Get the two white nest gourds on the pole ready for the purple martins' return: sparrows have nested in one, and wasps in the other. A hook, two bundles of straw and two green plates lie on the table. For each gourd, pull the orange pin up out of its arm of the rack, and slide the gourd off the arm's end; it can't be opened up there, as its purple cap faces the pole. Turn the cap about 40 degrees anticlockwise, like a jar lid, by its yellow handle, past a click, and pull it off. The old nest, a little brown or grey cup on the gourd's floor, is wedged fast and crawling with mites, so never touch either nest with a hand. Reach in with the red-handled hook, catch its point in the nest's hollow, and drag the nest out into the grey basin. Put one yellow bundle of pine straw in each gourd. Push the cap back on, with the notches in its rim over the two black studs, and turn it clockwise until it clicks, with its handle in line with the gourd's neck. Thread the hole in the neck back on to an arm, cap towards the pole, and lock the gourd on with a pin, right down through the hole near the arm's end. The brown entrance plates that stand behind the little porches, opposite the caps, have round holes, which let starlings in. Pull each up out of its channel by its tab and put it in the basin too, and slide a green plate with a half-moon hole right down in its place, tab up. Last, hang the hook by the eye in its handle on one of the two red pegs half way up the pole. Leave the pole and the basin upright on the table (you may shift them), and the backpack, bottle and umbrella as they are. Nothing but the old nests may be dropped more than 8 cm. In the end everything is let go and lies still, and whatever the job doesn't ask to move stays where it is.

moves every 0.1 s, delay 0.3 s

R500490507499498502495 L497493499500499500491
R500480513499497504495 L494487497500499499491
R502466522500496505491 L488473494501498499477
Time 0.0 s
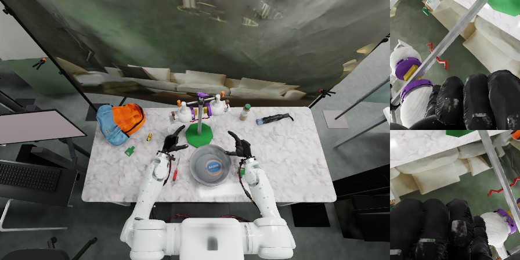C564 R552780361412542523482515403096e601761237 L487771365598512516483506598097e431762242

R502460527499494506493 L483463492502497499481
R503449534499493507487 L479450493503497498468
R503443539498493509489 L477444495502496498474
R503438541498493509485 L477441505503495498479
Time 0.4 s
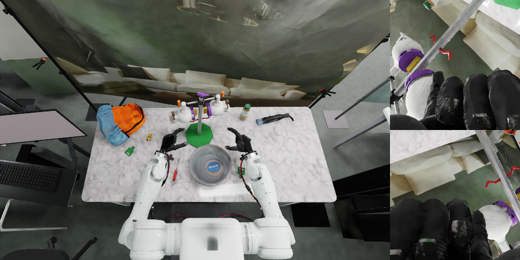C564 R551771367408536516487511401085e601761244 L483763364598510518481506598071e429761240

R503439541498492509489 L479441514504496498490
R502439541499492510486 L481443525504496498500
R502439541499492510490 L483442531504495498500
R501441540498492510486 L486447533503496498500
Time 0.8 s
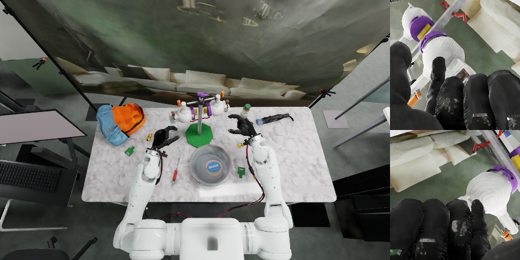C564 R552746383403523502499504400061e601756265 L474740365597506525475504597029e424758241

R501442539497493509490 L487452533503496498500
R499451533498494508488 L491460530503497499500
R496458528499495507491 L497467525502498499500
R491474518498496505500 L505478518
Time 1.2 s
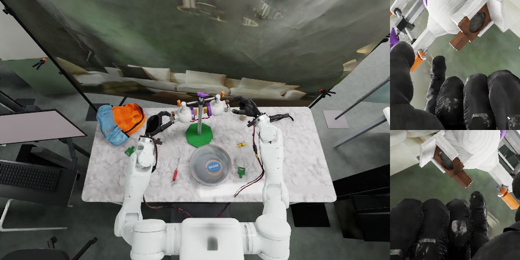C564 R552722399401508490510501401039e597745285 L467719378595502531468502595029e424756254

R487482510499497503500 L511486513501499499500
R485493504 L514495509
R484498500 L514498506
R490501499 L508499503
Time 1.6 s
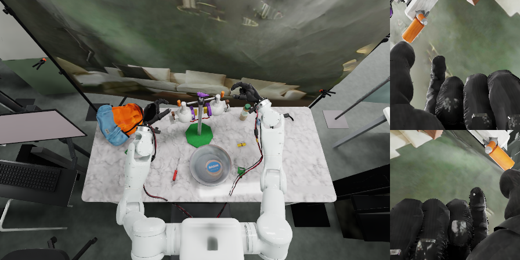C564 R549709407401500484516500401029e593736297 L468710386594501534466500594029e425754264

R495501499 L503499501
hold
hold
R493500498 L506500502
